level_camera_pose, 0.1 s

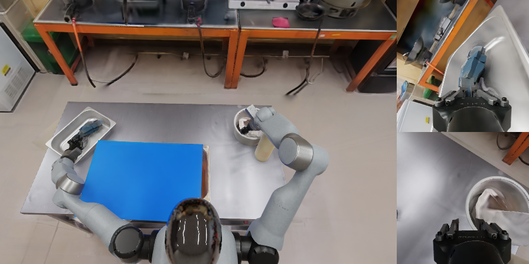R 254 1099 713, -14 92 38, 83 -10 55, 38. L -749 1244 774, -10 38 92, 56 79 -27, 10. Camera 1304, 0 84 54, 100 0 0
R564775428486592538583490555038 L313811444490538592556579473010

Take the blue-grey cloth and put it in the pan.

R564775428487592538583489555038 L313810444490538592556579474000
